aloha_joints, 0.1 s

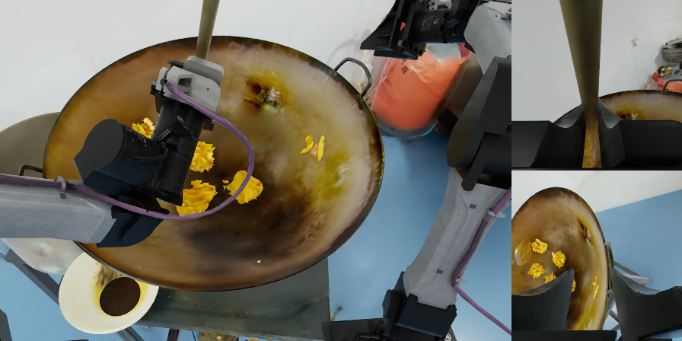R joints -20 112 108 -36 -51 1, 501 -349 1021, 71 57 -41, 34 -79 -51, 50. L joints -61 92 49 77 -35 41, 312 -9 1110, 84 -31 45, -19 -94 -30, 12. Camera -142 -40 1418, 63 -8 -77, -8 -100 4
[-1.064, 1.612, 0.851, 1.349, -0.615, 0.710, 0.14, -0.342, 1.963, 1.877, -0.624, -0.887, 0.010, 0.58]

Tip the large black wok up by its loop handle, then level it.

[-1.062, 1.668, 0.922, 1.359, -0.725, 0.554, 0.00, -0.373, 2.044, 1.846, -0.477, -0.972, 0.082, 0.58]
